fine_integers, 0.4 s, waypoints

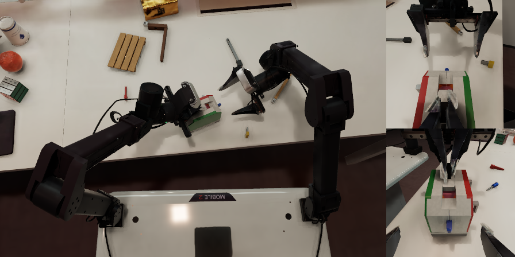R 337 -65 89, -36 88 -32, 93 38 0, 86. L 305 36 110, 33 -81 -49, -93 -38 0, 8. Camera -36 55 902, 33 0 -95, -3 -100 -1
33714,-6509,8896,-11025,-16393,-7967,8622,30514,3599,10971,19164,-12878,11266,783

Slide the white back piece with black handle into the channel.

33742,-6519,8906,-10992,-16386,-7979,8752,31179,2201,11035,19152,-12846,11312,0
